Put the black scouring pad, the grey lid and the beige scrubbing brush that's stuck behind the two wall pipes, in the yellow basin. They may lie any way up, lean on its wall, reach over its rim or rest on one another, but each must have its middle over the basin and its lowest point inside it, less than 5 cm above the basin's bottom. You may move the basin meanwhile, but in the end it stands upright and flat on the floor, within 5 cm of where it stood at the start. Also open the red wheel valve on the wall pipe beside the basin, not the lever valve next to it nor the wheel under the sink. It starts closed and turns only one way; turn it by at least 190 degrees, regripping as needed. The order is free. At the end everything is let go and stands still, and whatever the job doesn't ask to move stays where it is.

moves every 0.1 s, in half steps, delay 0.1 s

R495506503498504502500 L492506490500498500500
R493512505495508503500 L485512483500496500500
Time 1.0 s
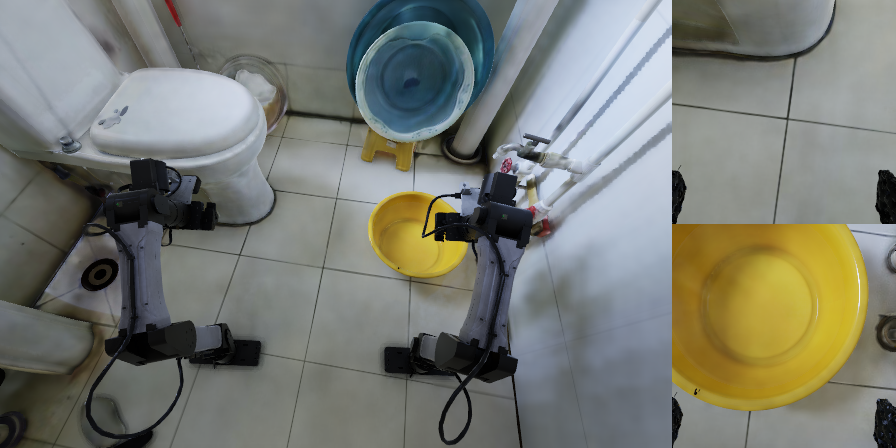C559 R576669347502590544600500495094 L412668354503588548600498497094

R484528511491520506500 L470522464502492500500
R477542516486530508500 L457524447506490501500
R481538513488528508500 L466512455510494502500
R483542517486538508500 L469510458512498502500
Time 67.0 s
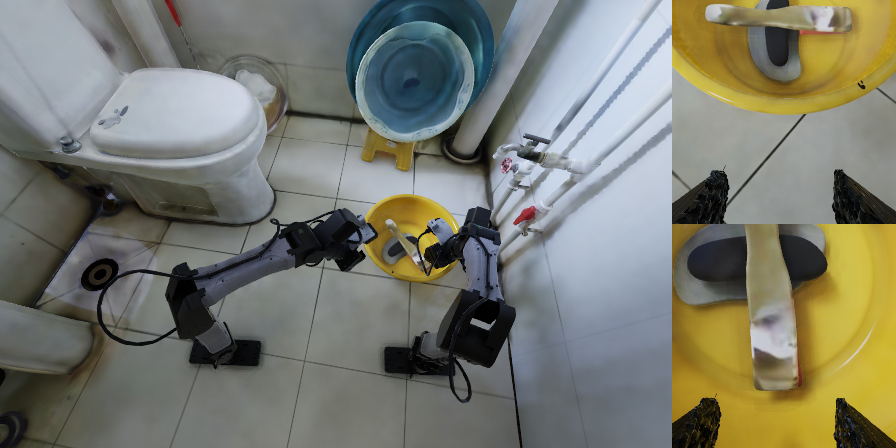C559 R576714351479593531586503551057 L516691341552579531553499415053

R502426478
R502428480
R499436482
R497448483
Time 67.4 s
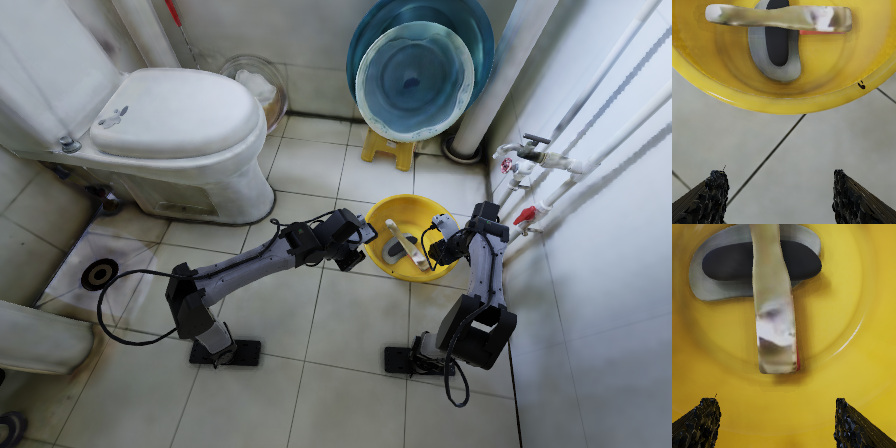C559 R577707350479593531586503550057 L516691341552579531553499415053

R499452486
R499456486
R500452488506498501500
R500452490508498501500
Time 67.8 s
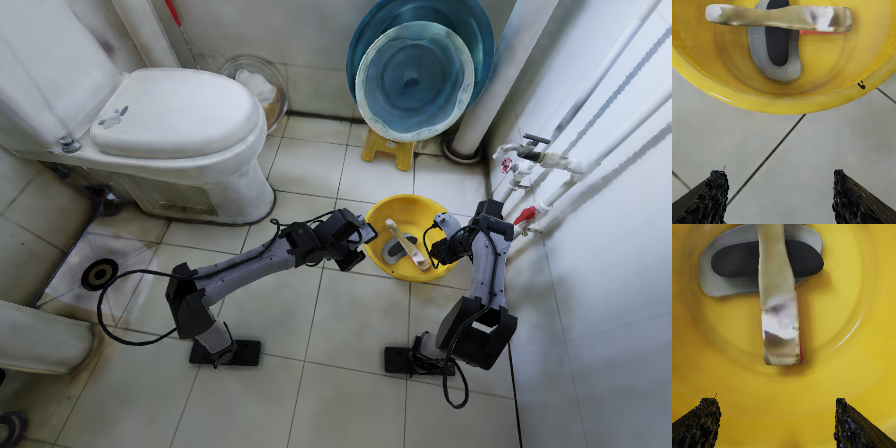C559 R577704349478593529586504550057 L516691341552579531553499415053

R498452489508498501500
R498456491506498501500
R496460491506498501500
R497464493508500501500
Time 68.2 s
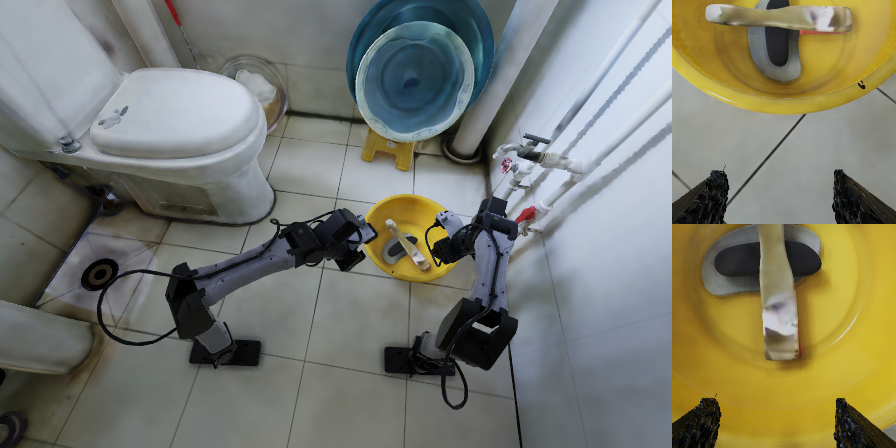C559 R578700348478593529586504551057 L516691341552579531553499415053

R495472493506500501500
R497472493508500501500
R497472493508500501500
R497472495508500501500
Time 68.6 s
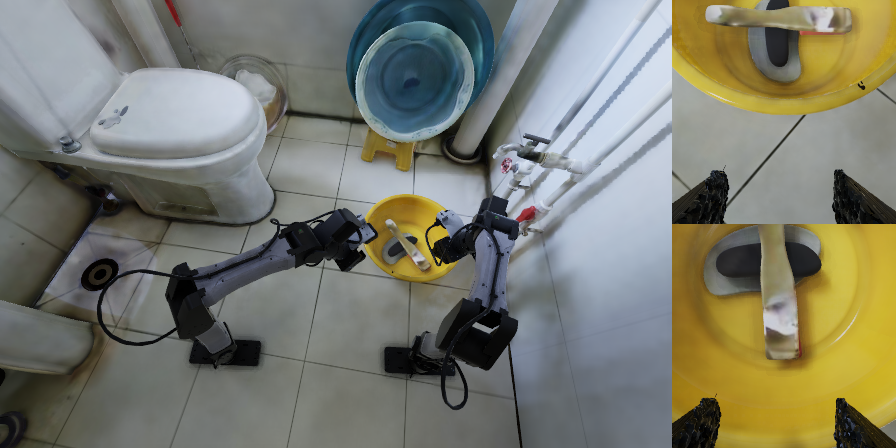C559 R578700348478593529586504551057 L516691341552579531553499415053

R496474497508498501500
R494480499506498501500
R494490501
R496498501
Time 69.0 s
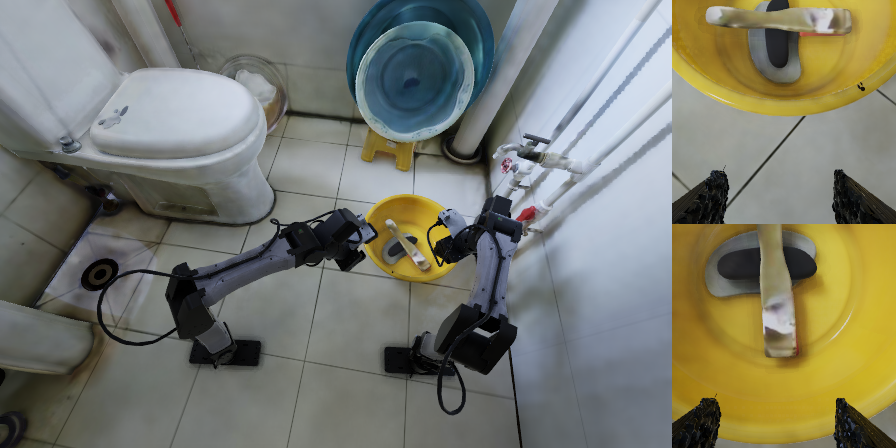C559 R578697347479593532586502551057 L516691342553579531553499415053

hold
hold
hold
hold
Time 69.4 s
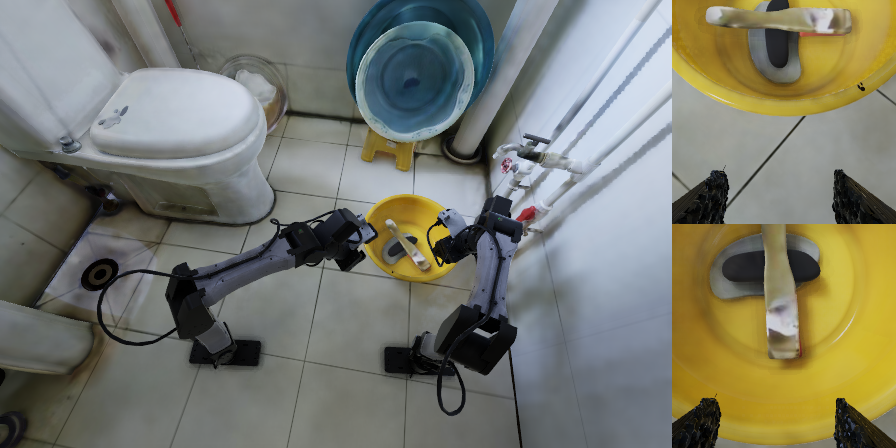C559 R577696347478592532586503551057 L516691342553579531553499415053

hold
hold
hold
hold
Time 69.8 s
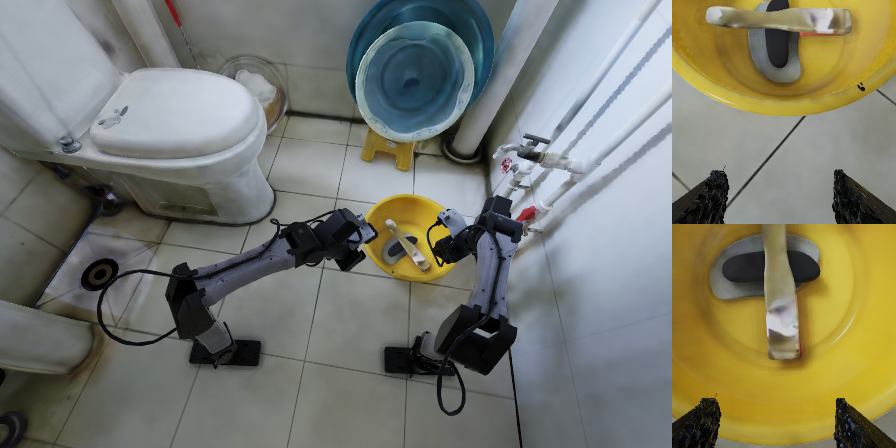C559 R577696347478592532586503551057 L516691342553579531553499415053

hold
hold
hold
hold
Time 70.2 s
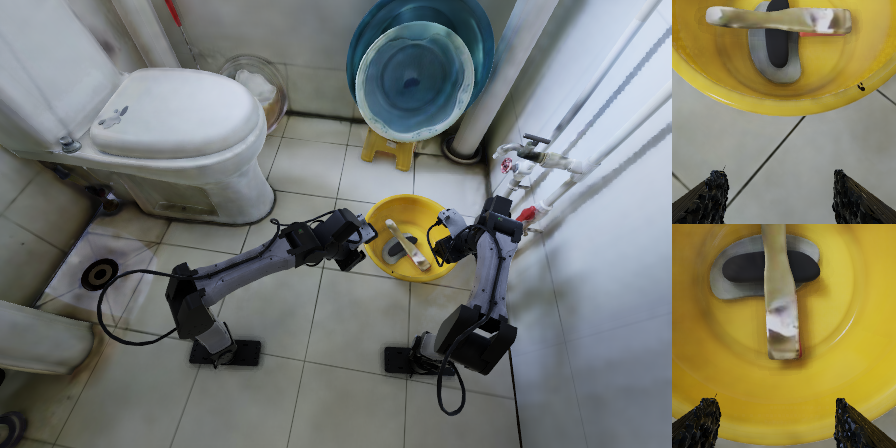C559 R577696347478592532586503551057 L516691342553579531553499415053

hold
hold
hold
hold
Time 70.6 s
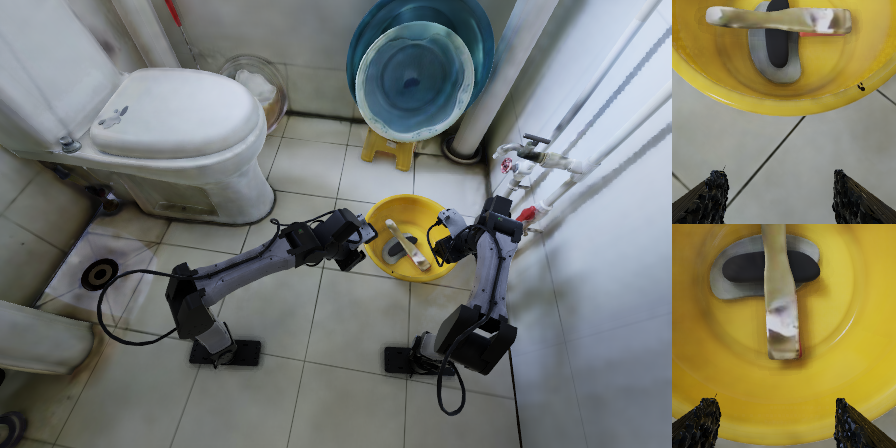C559 R577696347478592532586503551057 L516691342553579531553499415053

done
